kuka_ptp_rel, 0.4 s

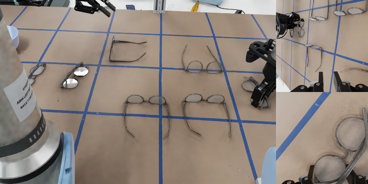R joints 76 -83 138 -146 -90 -54, 400 -332 10, 0 0 -100, 65 -76 0, 53. L joints -75 -95 -107 -81 45 -166, 526 175 243, 2 -74 -68, -11 67 -73, 20. Camera -134 47 572, 69 4 -72, 6 -100 1

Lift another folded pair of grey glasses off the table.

R: PTP_REL {A1 0.23, A2 -5.79, A3 -2.69, A4 8.96, A5 0.79, A6 0.46}
R: GRIP(12.1)
L: GRIP(19.5)
